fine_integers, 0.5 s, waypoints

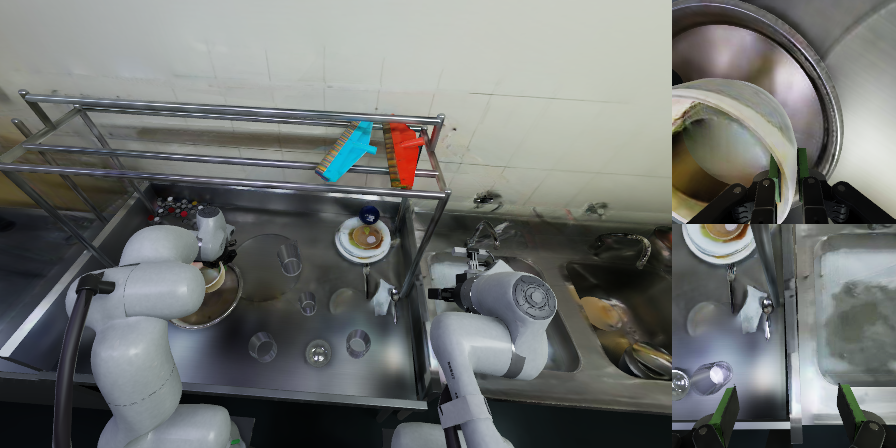R 348 -351 398, 48 1 -88, 1 -100 0, 88. L 575 457 98, 0 16 -99, 55 -82 -14, 17. Camera -40 -49 1096, 67 3 -74, 6 -100 2
34823,-35140,39783,-30392,-99,-7747,8751,57506,45720,9761,-28570,-8573,-705,1695

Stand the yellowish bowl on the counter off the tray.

34822,-35142,39785,-30392,-97,-7747,8760,71808,34497,12865,-29196,-5289,-1090,0
